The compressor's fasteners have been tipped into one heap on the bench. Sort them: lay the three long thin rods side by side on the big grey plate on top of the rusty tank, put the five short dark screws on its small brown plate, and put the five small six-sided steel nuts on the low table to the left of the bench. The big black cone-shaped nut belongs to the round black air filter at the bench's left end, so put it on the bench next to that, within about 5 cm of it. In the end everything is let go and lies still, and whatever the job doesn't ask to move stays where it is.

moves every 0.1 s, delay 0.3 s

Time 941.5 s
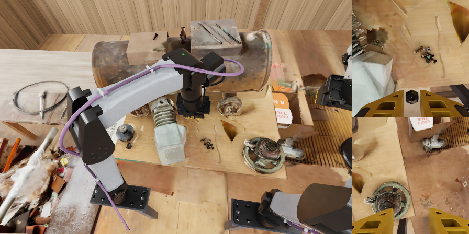C555 R594601330517590541593499465029 L505629343510598514598493481011

L451485499500499500500
L451486499500498500500
L452488499500497500500
L452490498500497500500
L453491497499497500500
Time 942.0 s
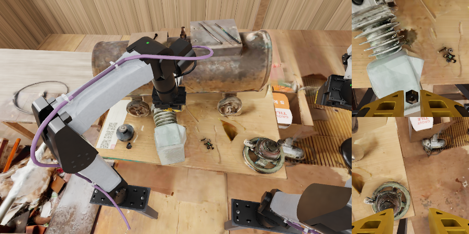C555 R594601330517590541593499465029 L487621346509598517599493487011

L453492497500496500500
L454493496500495500500
L455494495500495500500
L455495496500494500500
L456496496500494500500
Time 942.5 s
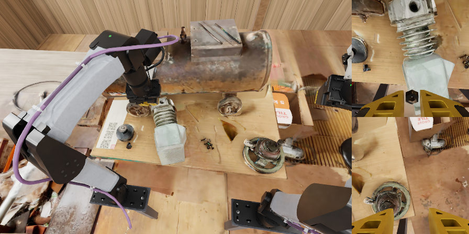C555 R594601330517590541593499465029 L470617350506598520600494497011

L456496496500494500500
L457496496500494499500
L458495496500494499500
L459494497500494499500
L461493500501495499500
